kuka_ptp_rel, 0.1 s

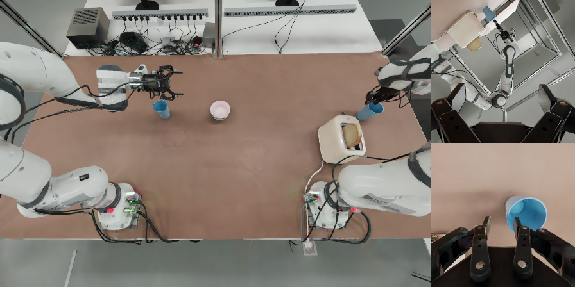R joints -22 10 -9 -128 -6 142 -24, 476 -827 142, 1 -12 -99, -1 -99 12, 37. L joints 22 13 -35 -132 -93 105 2, 480 174 306, -1 -100 -4, 79 -3 61, 84. Camera -52 19 932, 35 1 -94, 0 -100 -1

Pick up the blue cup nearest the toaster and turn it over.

R: PTP_REL {A1 0.03, A2 -0.04, A3 0.02, A4 -0.04, A5 0.00, A6 -0.01, A7 0.05}
R: GRIP(36.6)
L: PTP_REL {A1 0.00, A2 0.10, A3 0.03, A4 0.03, A5 0.11, A6 -0.07, A7 0.06}
L: GRIP(85.0)
